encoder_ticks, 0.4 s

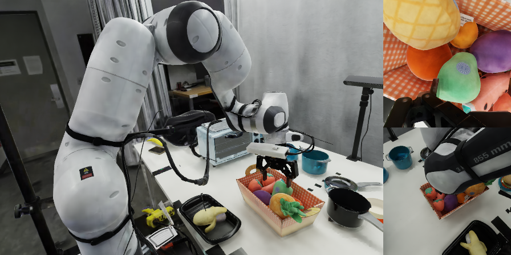R joints 4 30 3 -114 -11 139 0, 581 56 112, -9 -10 -99, -27 96 -7, 88. Camera 34 -410 614, 41 85 -33, 87 -47 -13
2089,2389,2084,754,1926,3630,2050,88

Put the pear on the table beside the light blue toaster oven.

2104,2430,2058,765,1897,3665,2076,88
